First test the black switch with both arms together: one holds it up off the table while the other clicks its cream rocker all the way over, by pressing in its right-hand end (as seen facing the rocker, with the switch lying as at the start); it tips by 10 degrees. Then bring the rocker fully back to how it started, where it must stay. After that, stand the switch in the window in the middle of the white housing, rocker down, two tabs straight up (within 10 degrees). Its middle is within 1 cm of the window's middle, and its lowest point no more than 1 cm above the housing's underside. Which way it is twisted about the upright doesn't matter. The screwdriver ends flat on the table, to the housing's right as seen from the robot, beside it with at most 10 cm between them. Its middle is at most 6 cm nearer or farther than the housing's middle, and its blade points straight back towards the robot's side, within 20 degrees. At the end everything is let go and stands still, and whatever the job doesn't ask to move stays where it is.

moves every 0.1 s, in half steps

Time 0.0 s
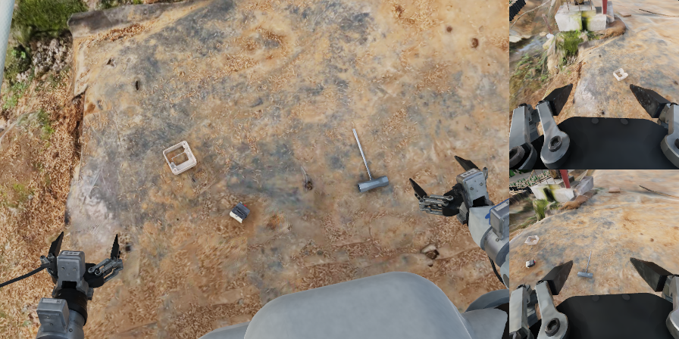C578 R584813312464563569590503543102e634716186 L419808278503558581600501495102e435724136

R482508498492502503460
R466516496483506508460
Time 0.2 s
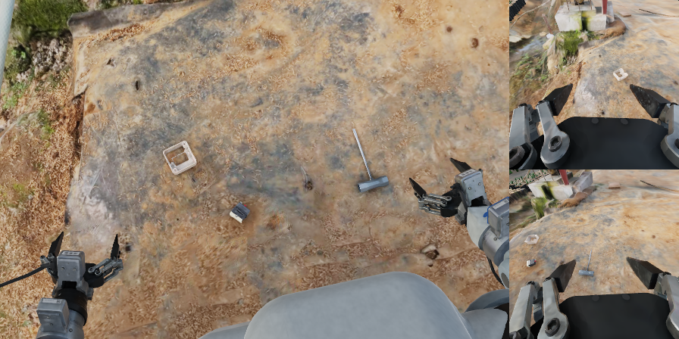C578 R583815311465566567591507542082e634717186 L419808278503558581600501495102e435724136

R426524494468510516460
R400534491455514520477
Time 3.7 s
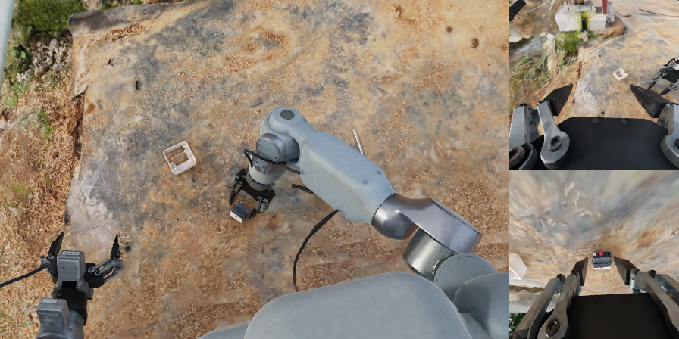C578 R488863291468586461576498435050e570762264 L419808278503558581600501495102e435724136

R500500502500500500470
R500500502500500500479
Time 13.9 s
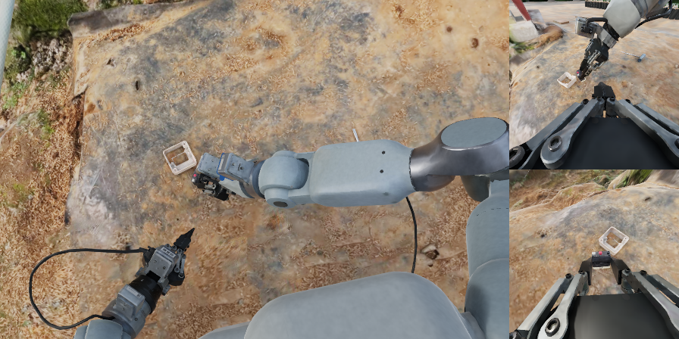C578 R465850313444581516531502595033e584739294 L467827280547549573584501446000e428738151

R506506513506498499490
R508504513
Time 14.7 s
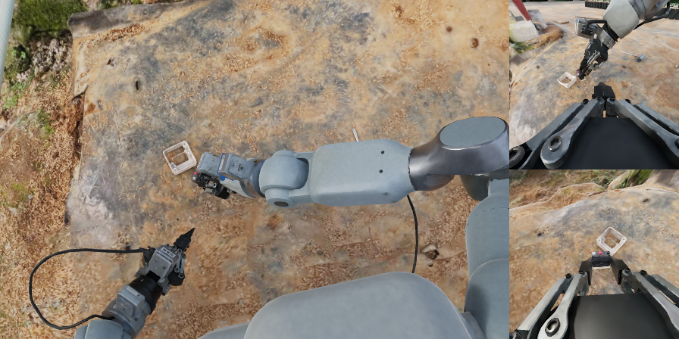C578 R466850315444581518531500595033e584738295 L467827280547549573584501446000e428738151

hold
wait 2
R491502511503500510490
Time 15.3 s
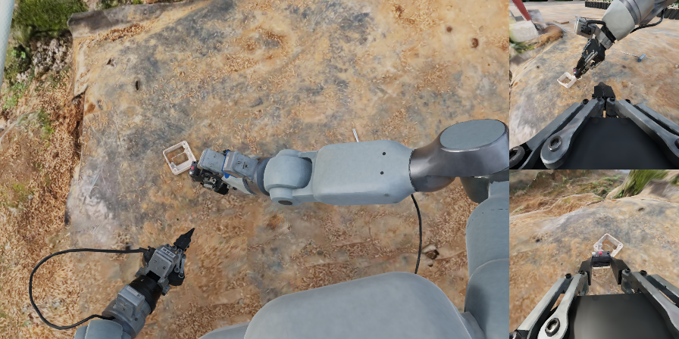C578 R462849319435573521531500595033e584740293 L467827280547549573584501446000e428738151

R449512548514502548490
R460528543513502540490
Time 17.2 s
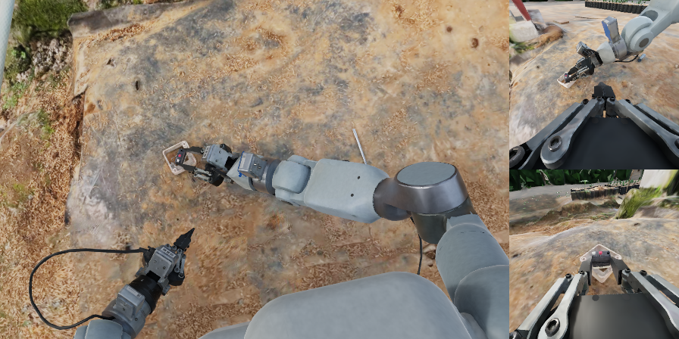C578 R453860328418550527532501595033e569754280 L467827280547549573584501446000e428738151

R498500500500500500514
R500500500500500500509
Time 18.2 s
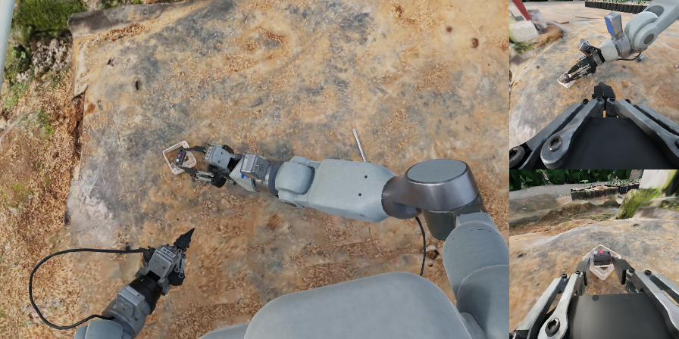C578 R456857327418551527532501595041e575752282 L467827280547549573584501446000e428738151

R531438494504496497500
R536428489507492495500
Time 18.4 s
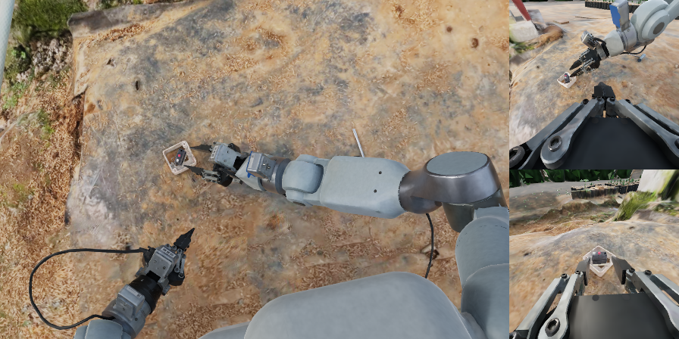C578 R460852326419553527530499595041e583748285 L467827280547549573584501446000e428738151

R560434488516480482540
R582448487524468469540e594428539
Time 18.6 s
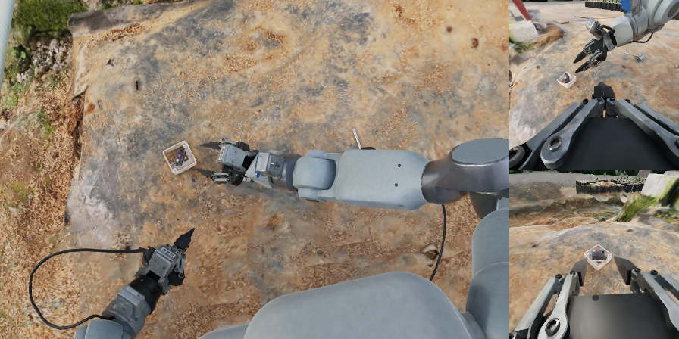C578 R467847325422558523521490597061e592742288 L467827280547549573584501446000e428738151

R604464489532458458536e588418540
R610474488534450454517
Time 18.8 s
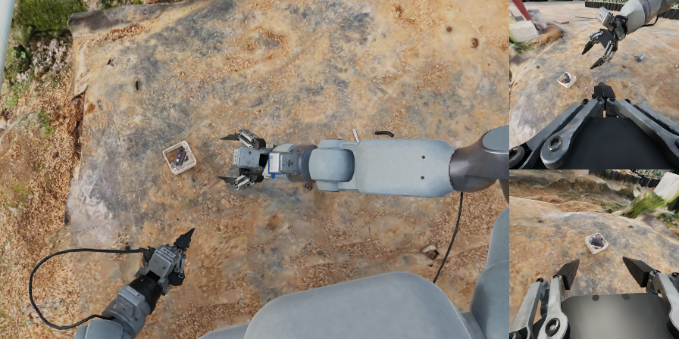C578 R479844324429568519503476597083e600734292 L467827280547549573584501446000e428738151

R613482487532444456507
R616488489528442457500
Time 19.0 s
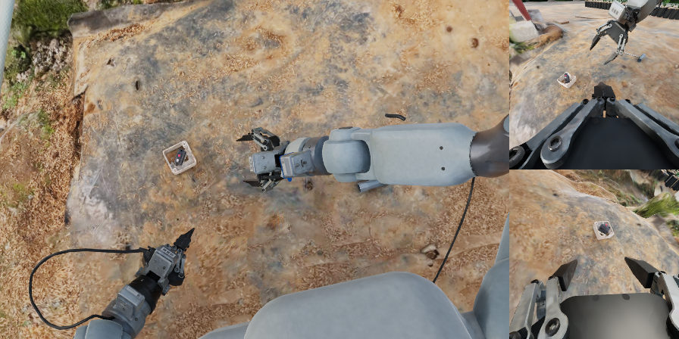C578 R487843323435575514484469594087e604727296 L467827280547549573584501446000e428738151

R622496492526438457500
R622498494524436459500e527428522
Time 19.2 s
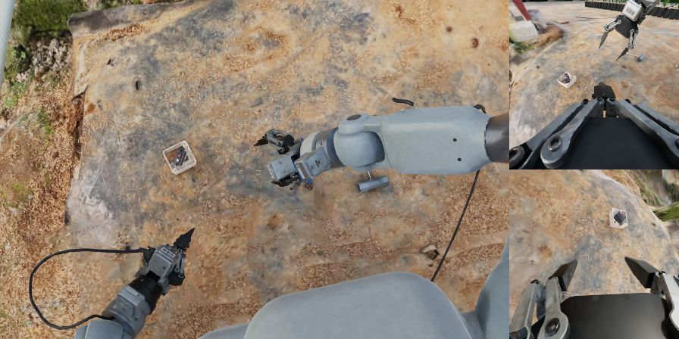C578 R502843321448585507452465580087e607716300 L467827280547549573584501446000e428738151

R624500494519434462500e520438517
R622504492513434463500
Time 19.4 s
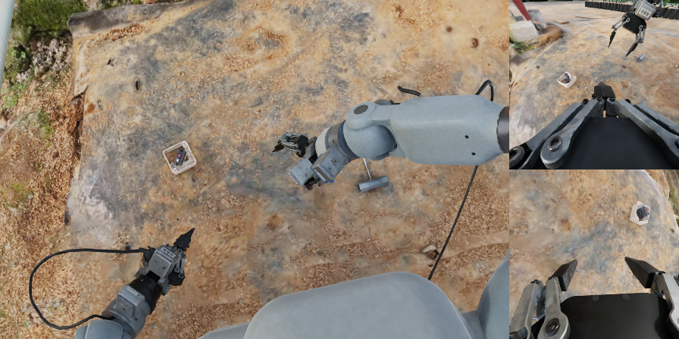C578 R514843319460592501430469564087e609710302 L467827280547549573584501446000e428738151

R624508496510430467500
R624512496506428469500
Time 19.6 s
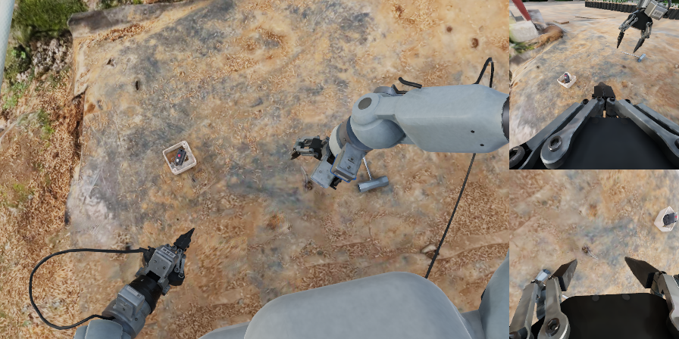C578 R525845317471596494412476542087e608705304 L467827280547549573584501446000e428738151

R628518497502428470500
R626520496498426471500e486486512
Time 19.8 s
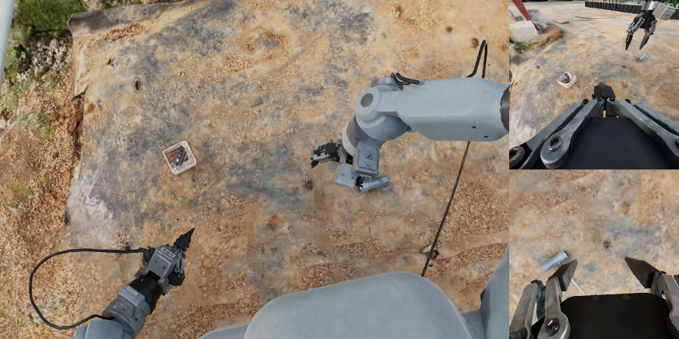C578 R538847315484598488402486516087e606702306 L467827280547549573584501446000e428738151

R623522498493430473500e485500508
R611524496491436479500
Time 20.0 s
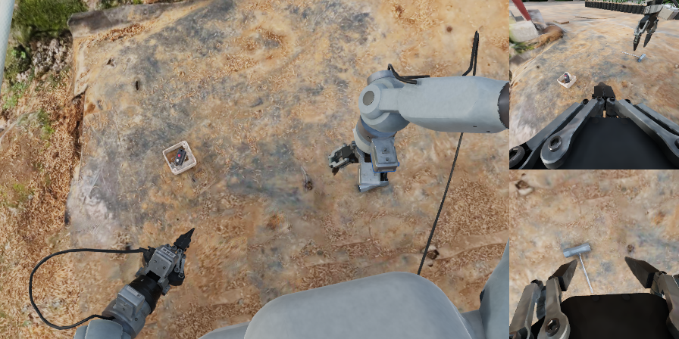C578 R549849314496598482401495491087e604702307 L467827280547549573584501446000e428738151

R581520497492452485500
R559512500493470489500
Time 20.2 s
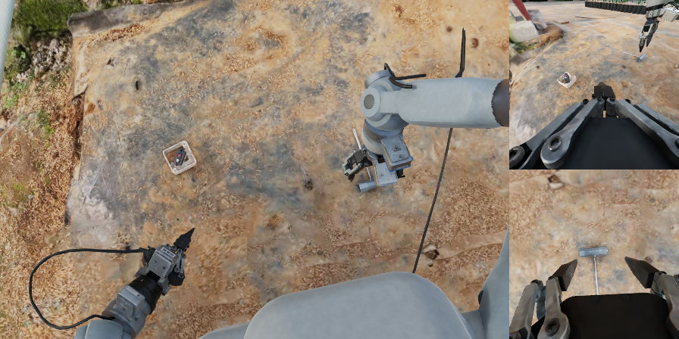C578 R557851312504598479403499476087e602703308 L467827280547549573584501446000e428738151

R524504503497486496500
R507500505e489492507
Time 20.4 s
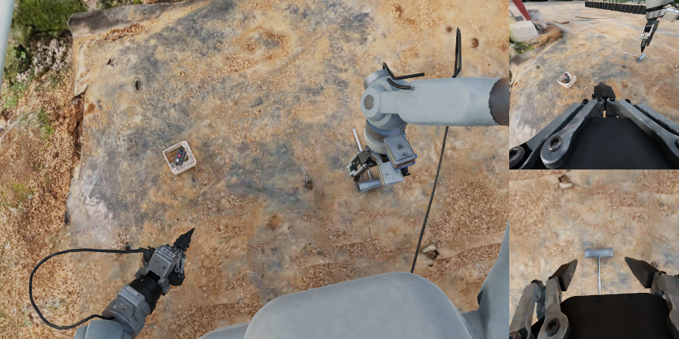C578 R559852312506597479404500472087e601703308 L467827280547549573584501446000e428738151

Re491492507
hold
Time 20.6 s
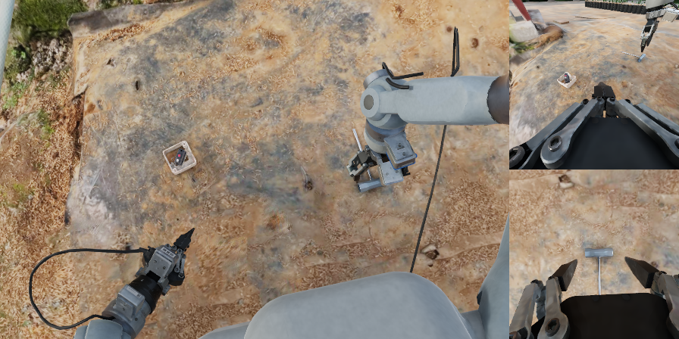C578 R559852312507597479404500472087e600702309 L467827280547549573584501446000e428738151

hold
hold
hold
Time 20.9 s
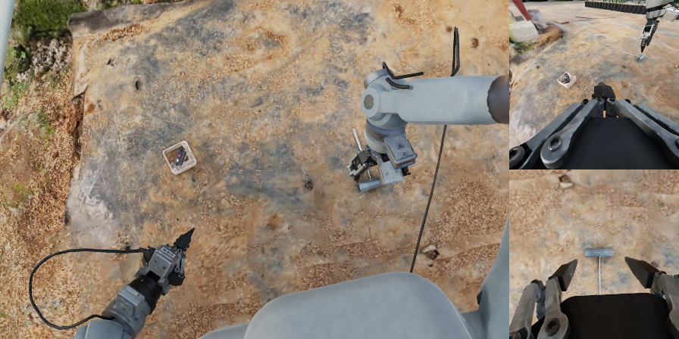C578 R559852313506598479404500472087e600702309 L467827280547549573584501446000e428738151

hold
hold
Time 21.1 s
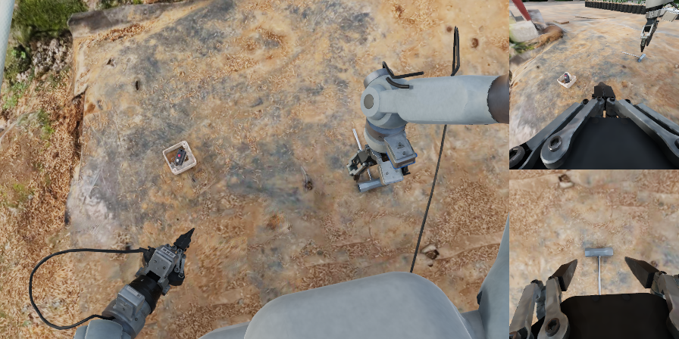C578 R559852313506598479404500472087e600702309 L467827280547549573584501446000e428738151

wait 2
R502512498
R504524497
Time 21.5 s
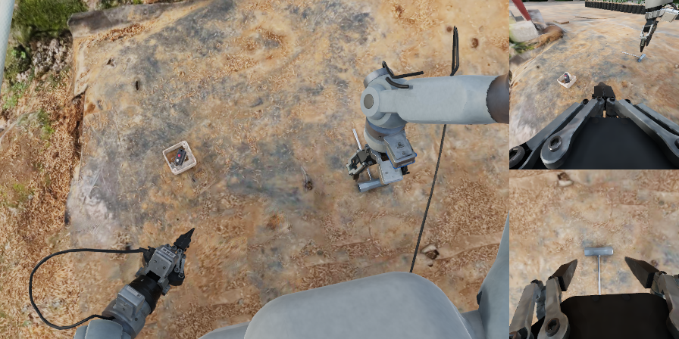C578 R559853313506598479404500472087e600703309 L467827280547549573584501446000e428738151

R509542489500502498500
R510552487500504498500
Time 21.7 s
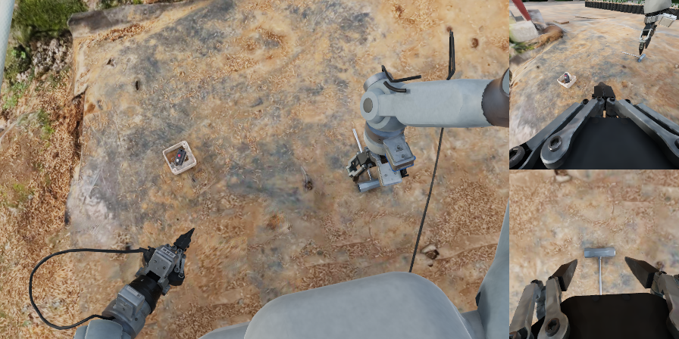C578 R559856313506598479404500473087e599704309 L467827280547549573584501446000e428738151

R510550487e471528502
R507542491e471522504
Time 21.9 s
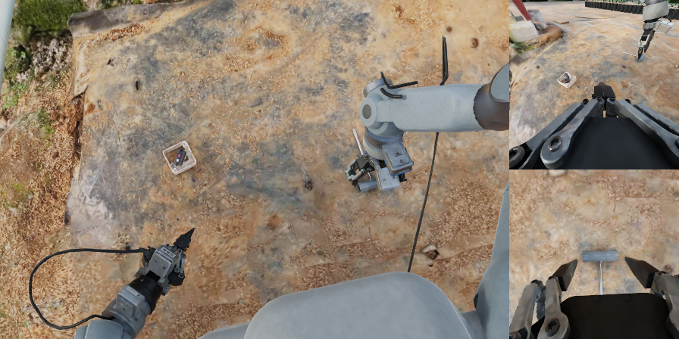C578 R560861312506598479403500474087e596708309 L467827280547549573584501446000e428738151

R509528495
R507520493
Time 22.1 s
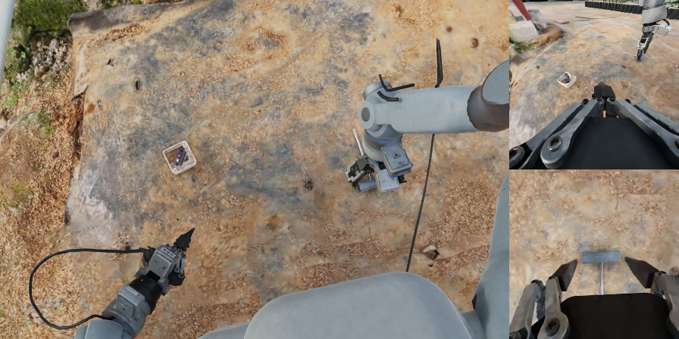C578 R560864311506598479403500474087e594709309 L467827280547549573584501446000e428738151

R505512495
R503506496
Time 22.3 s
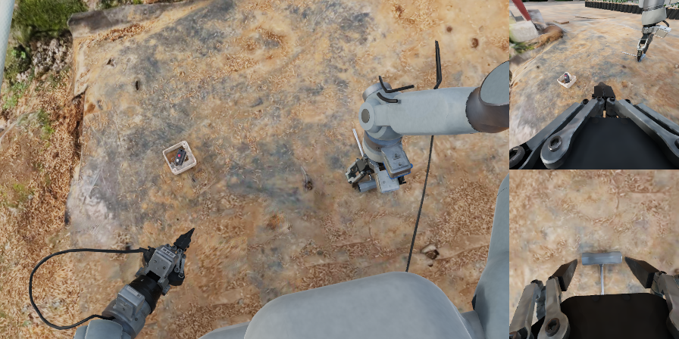C578 R560865311506598479403501474087e594710309 L467827280547549573584501446000e428738151

R502502498
R503502496
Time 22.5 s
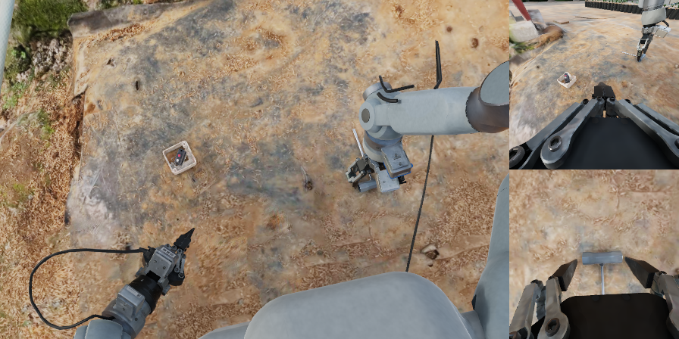C578 R560865311506598479403501474087e594710309 L467827280547549573584501446000e428738151

R501502496
R501502496
hold
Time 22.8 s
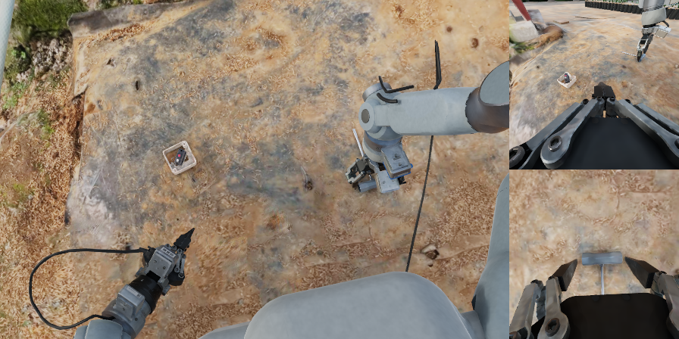C578 R560865311506598479403501474087e594710309 L467827280547549573584501446000e428738151

hold
hold
hold
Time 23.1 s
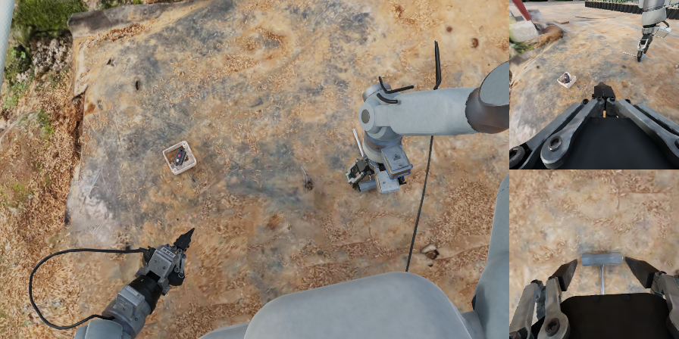C578 R560865311506598479403501474087e594710309 L467827280547549573584501446000e428738151

R500500500500500500465
R500500500500500500465
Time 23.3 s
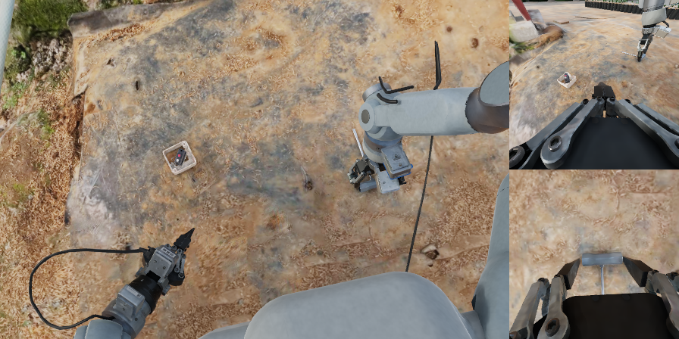C578 R560865311506598479403501474079e594710309 L467827280547549573584501446000e428738151

R500500500500500500474
R502500500500500500487
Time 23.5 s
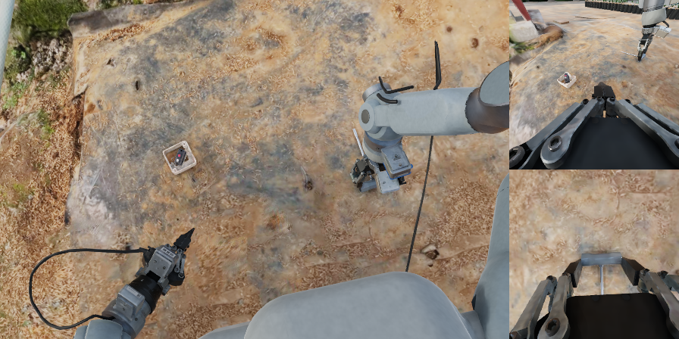C578 R560865311506598479404501474066e594710309 L467827280547549573584501446000e428738151

R502500500500500500487
R500500500500500500487
R500488500
R500476500
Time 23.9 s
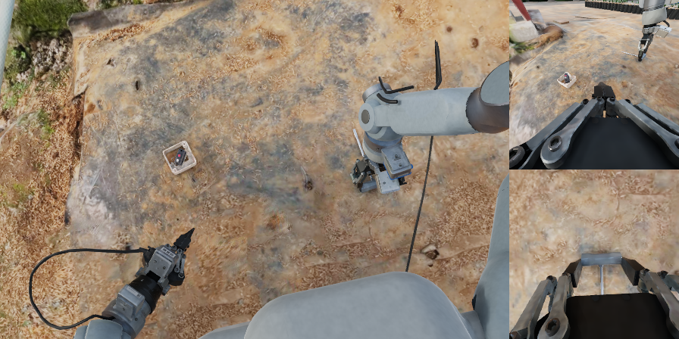C578 R560864311506598479404501474066e594709309 L467827280547549573584501446000e428738151

R485462506504516499490
R472458512507532495490
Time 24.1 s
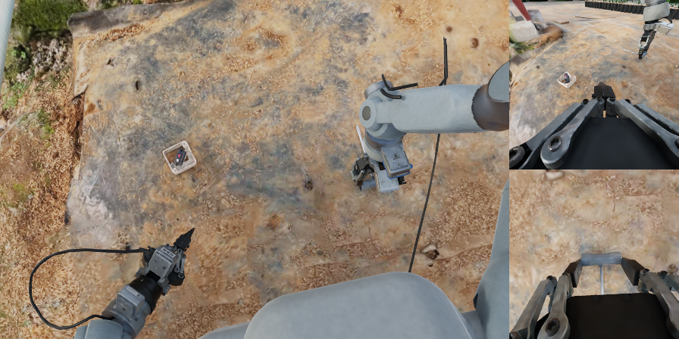C578 R560861311507598480402503482066e596707309 L467827280547549573584501446000e428738151

R445470517511552491490
R428484525515568490490
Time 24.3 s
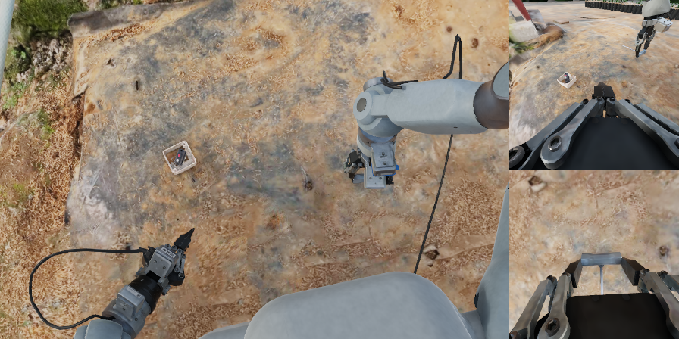C578 R555858315506598484400507504066e596707309 L467827280547549573584501446000e428738151

R418494522517574490490
R417498519515576492490
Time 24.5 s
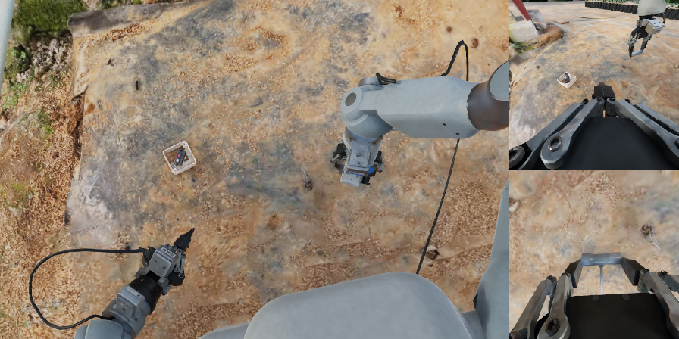C578 R548858318506599489406510532066e595709309 L467827280547549573584501446000e428738151

R415498517515578494490
R417498521515580496490
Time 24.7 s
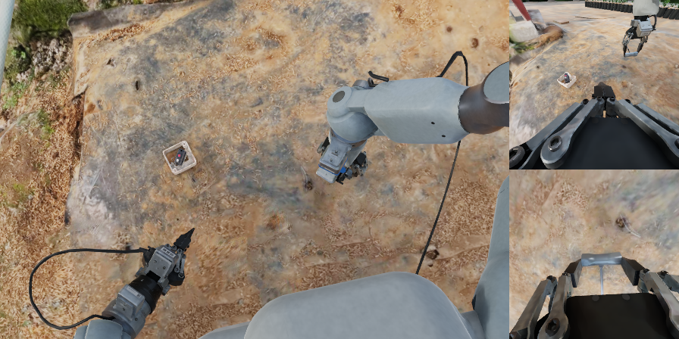C578 R541858321506600493420509559066e594712308 L467827280547549573584501446000e428738151

R417498519514580498490
R417498521514580500490e491556477
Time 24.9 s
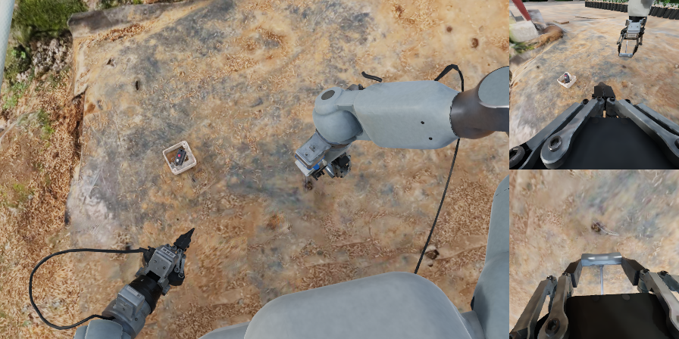C578 R534857324506600497440506580066e593716306 L467827280547549573584501446000e428738151

R414498523514580502490e490564470
R415500521514582504490
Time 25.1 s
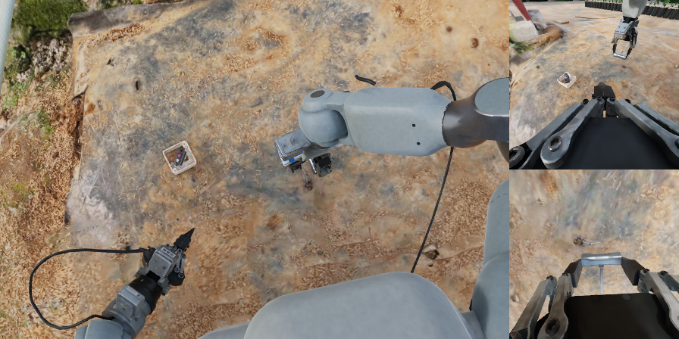C578 R526857326505600500467502594066e591721305 L467827280547549573584501446000e428738151

R415500521511582506490
R425496533514580502490
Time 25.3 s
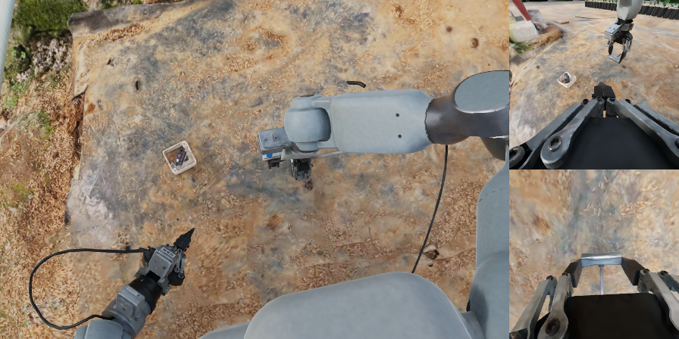C578 R518857325501600500489500599066e584719307 L467827280547549573584501446000e428738151

R431494551518592500490e384444541
R426496555520604503490e411488515
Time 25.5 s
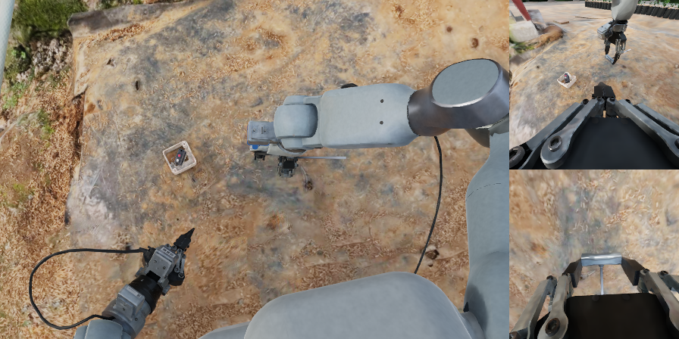C578 R512857328499600503512497599066e577716310 L467827280547549573584501446000e428738151

R418496554520612505490e439528492
R413496547515616508490e453556476
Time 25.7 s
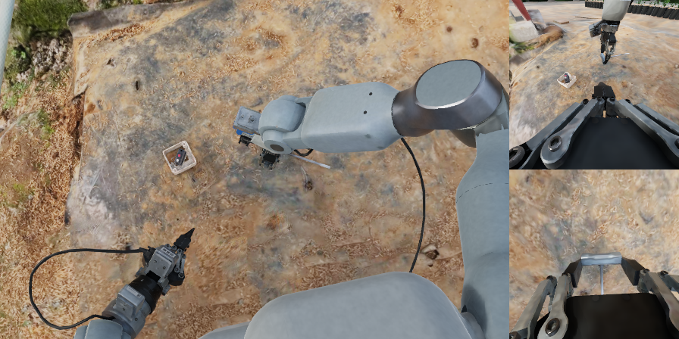C578 R506857332499599510545491589066e571719309 L467827280547549573584501446000e428738151

R409498530510610513490e460570465
R412500523510596517490
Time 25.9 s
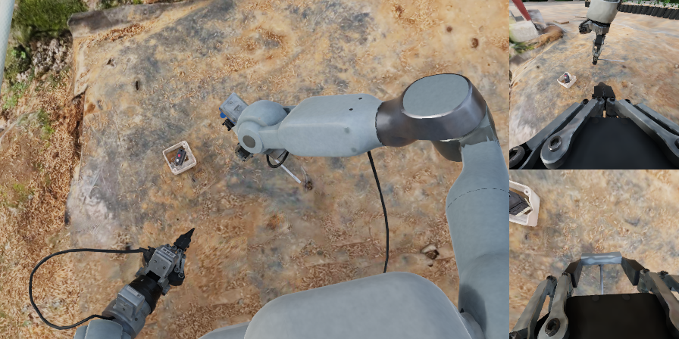C578 R497856334499599515576491565066e567725306 L467827280547549573584501446000e428738151

R423502520508580519490
R427502519506574519490
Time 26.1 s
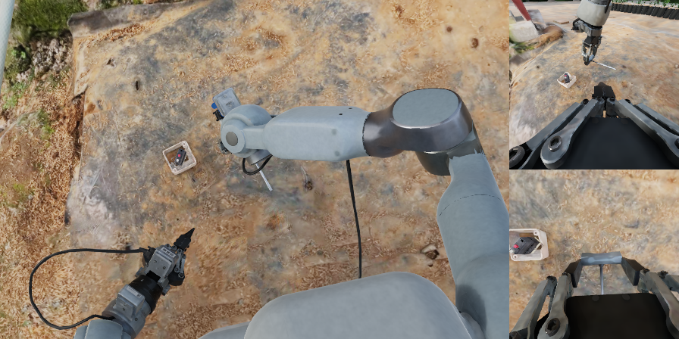C578 R490857336497598519591495541066e564731302 L467827280547549573584501446000e428738151

R448500515504554515490
R463500507503536510490e480536471
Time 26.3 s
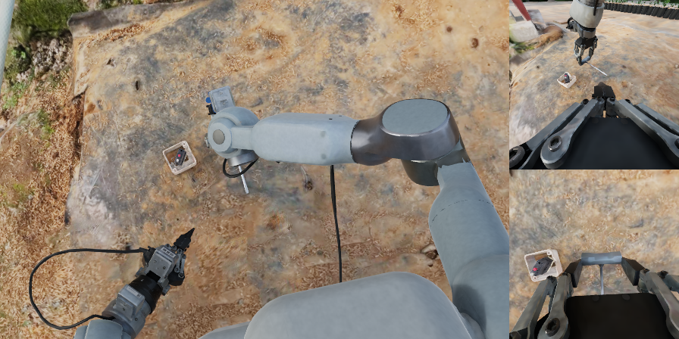C578 R484857337495598521597499525066e561735299 L467827280547549573584501446000e428738151

R487502506501518504490e494524481
R492502499
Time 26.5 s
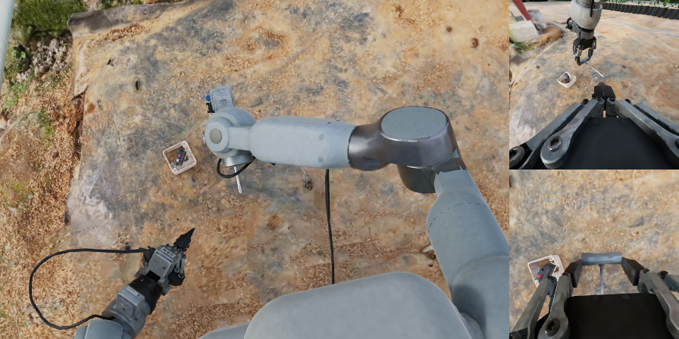C578 R483857337495598521598501520066e560737298 L467827280547549573584501446000e428738151

hold
hold
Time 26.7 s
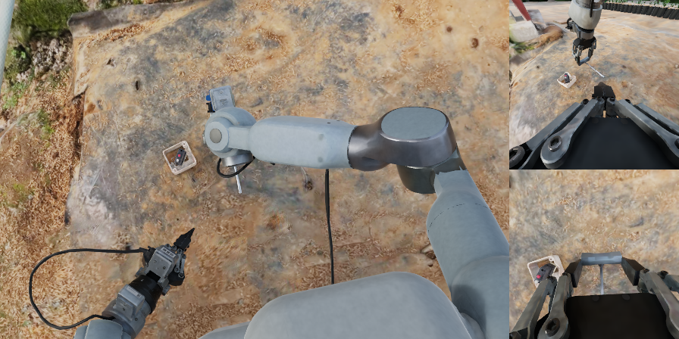C578 R483857337495598521598501519066e560737298 L467827280547549573584501446000e428738151

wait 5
R498512502
R496524501
